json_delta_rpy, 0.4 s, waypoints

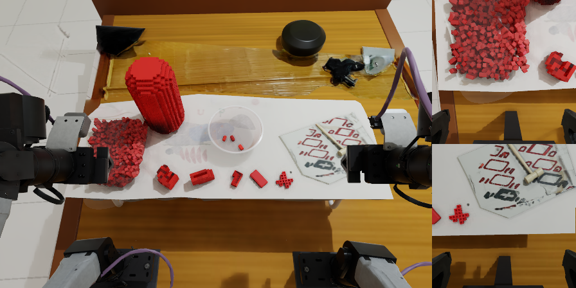R 195 -289 221, 41 1 -91, 0 -100 -1, 89. L 191 291 219, 40 1 -92, 0 -100 -1, 88. Camera -1 0 700, 44 4 -89, 2 -100 -4

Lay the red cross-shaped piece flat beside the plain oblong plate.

{"right": {"position": {"x": -0.1, "y": 0.0, "z": 0.1}}, "left": {"position": {"x": 1.8, "y": 0.0, "z": 1.8}, "rotation": {"roll": -0.4, "pitch": -0.9, "yaw": -0.1}}}
